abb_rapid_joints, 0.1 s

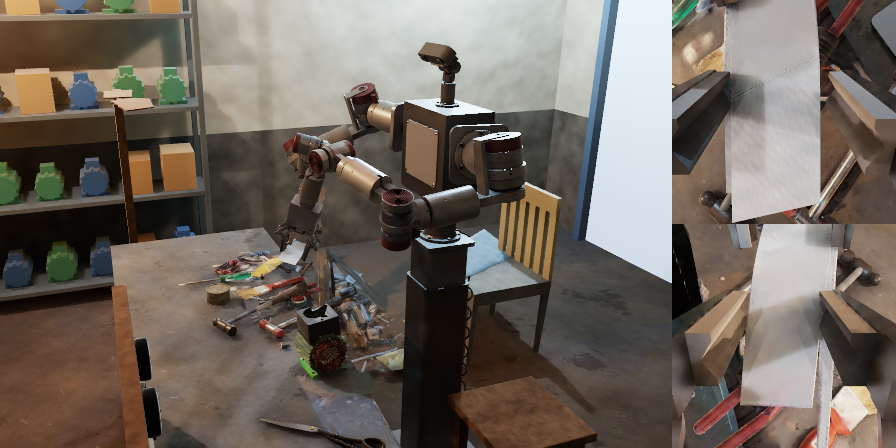R joints 157 -72 -134 -96 50 77 4, 424 8 177, 44 63 -64, 89 -41 21, 41. L joints 7 75 -22 -72 -84 74 56, 457 64 177, 6 -47 -88, -79 51 -33, 55. Camera 943 1736 899, -32 -88 -34, -94 35 0
T_ROB_R: MoveAbsJ [157.5,-72.3,-134.1,-96.1,50.4,76.7,3.6], vmax, fine, tool0;
T_ROB_R: g_MoveTo 41.4;
T_ROB_L: MoveAbsJ [7.2,75.0,-21.5,-71.9,-84.4,74.3,56.3], vmax, fine, tool0;
T_ROB_L: g_MoveTo 54.6;

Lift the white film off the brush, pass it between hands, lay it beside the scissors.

T_ROB_R: MoveAbsJ [157.5,-72.4,-134.1,-96.1,50.3,76.7,3.7], vmax, fine, tool0;
T_ROB_R: g_MoveTo 35.1;
T_ROB_L: MoveAbsJ [7.3,74.9,-21.5,-72.2,-84.3,74.3,56.1], vmax, fine, tool0;
T_ROB_L: g_MoveTo 43.2;
